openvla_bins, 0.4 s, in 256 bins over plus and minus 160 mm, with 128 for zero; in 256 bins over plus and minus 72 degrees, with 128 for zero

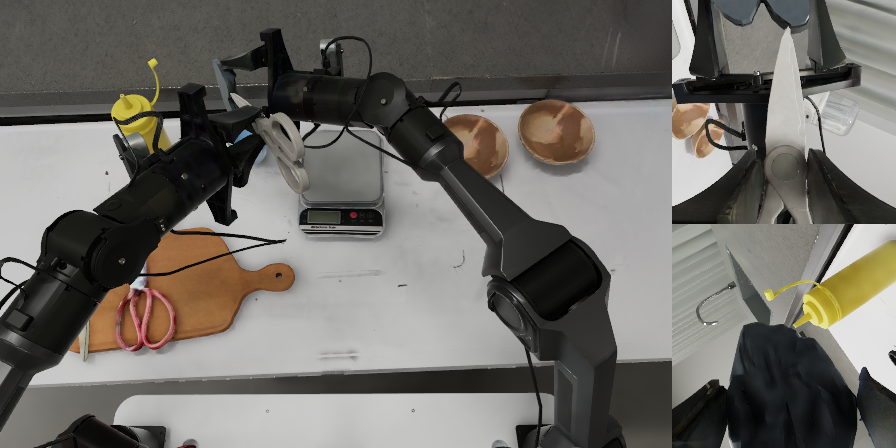R -131 -174 718, -86 -18 47, 12 83 55, 74. L -92 -107 603, 51 -59 63, -7 -76 -65, 25. Camera 863, -1 -39 -92

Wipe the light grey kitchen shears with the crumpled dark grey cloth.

119 124 136 128 128 128 84 128 128 128 128 128 128 0
